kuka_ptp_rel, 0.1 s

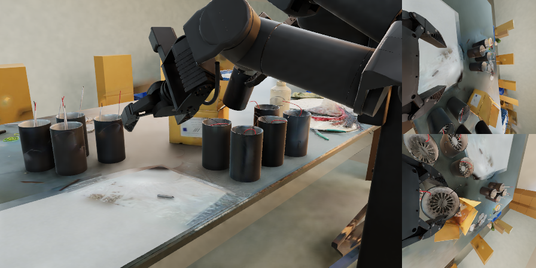R joints 65 -102 -53 -152 -77 38 -29, 376 -126 248, 61 41 -68, 77 -53 37, 88. L joints 57 8 47 -160 22 49 -35, 255 345 204, 76 -19 -62, -25 -97 -1, 108. Camera -320 763 415, 67 -67 -31, -71 -71 0

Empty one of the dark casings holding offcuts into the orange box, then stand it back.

R: PTP_REL {A1 2.38, A2 -3.77, A3 0.07, A4 1.52, A5 -4.66, A6 -3.08, A7 -3.08}
R: GRIP(47.3)
